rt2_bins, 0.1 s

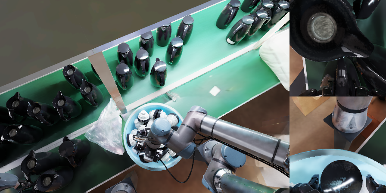R 161 98 128, -28 34 -89, 69 72 6, 87. L 237 665 169, 3 -34 -94, 99 11 -1, 36. Camera 191 90 1016, 31 -13 -94, -39 -92 0

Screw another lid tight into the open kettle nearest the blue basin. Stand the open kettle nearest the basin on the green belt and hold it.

0 128 128 128 128 128 128 0 128 128 128 128 128 128 151
